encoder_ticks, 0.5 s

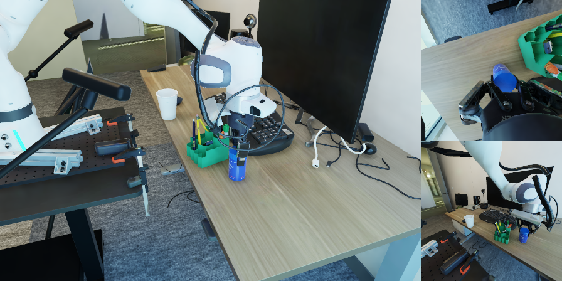R joints -11 47 -16 -89 16 134 -23, 633 -289 72, 0 0 -100, 17 99 0, 54. Camera 335 -1006 599, 24 82 -52, 96 -28 0
1924,2586,1864,1033,2226,3576,1789,54

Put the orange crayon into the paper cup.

1928,2513,1859,1018,2202,3516,1783,74
